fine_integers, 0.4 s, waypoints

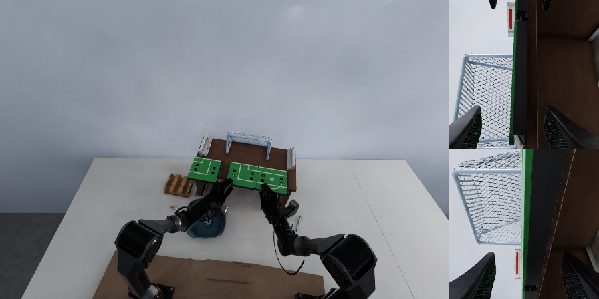R 372 -105 224, 96 29 -4, -3 -2 -100, 53. L 383 36 225, 72 -70 1, 1 -1 -100, 54. Camera -93 33 987, 66 4 -75, 7 -100 1
37171,-10488,22356,-13714,10073,-9813,5297,38280,3606,22532,-7380,17354,-17622,5388

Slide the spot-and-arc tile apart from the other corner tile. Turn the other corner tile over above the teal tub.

37518,-12339,22076,-13724,9996,-9583,5382,38853,629,22256,-7117,17762,-17723,5422
